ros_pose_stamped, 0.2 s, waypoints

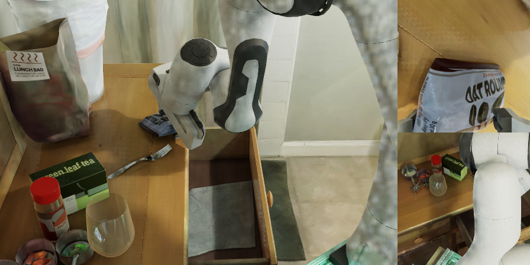R 529 162 32, 45 0 -89, 89 0 45, 58. Camera -307 657 757, 65 -45 -61, -57 -82 0
pose: {position: {x: 0.5293, y: 0.1618, z: 0.0321}, orientation: {x: 0.688, y: 0.688, z: 0.162, w: 0.165}}
gripper: {position: 0.0584}

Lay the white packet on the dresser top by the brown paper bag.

pose: {position: {x: 0.5475, y: 0.1602, z: 0.0403}, orientation: {x: 0.692, y: 0.693, z: 0.141, w: 0.142}}
gripper: {position: 0.0669}
